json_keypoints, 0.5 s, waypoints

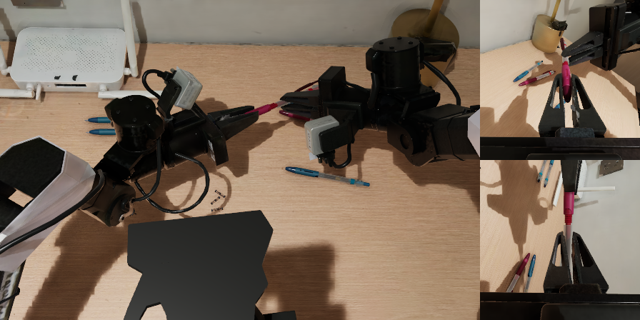R 409 -138 163, 46 77 -44, 56 13 82, 8. L 395 -75 167, 35 -93 -8, -85 -35 40, 10. Camera -11 7 851, 44 -8 -90, -13 -99 3
{"right": {"points": [354.6, -230.4, 216.1, 401.6, -139.8, 151.5, 417.4, -136.0, 174.4]}, "left": {"points": [352.1, 36.8, 176.1, 381.7, -80.4, 172.6, 407.3, -69.7, 160.5]}}

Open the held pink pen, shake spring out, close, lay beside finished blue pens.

{"right": {"points": [356.0, -236.5, 215.0, 407.6, -147.1, 153.0, 418.9, -144.6, 169.3]}, "left": {"points": [351.6, 35.4, 175.3, 386.0, -79.8, 168.8, 402.8, -72.6, 160.8]}}
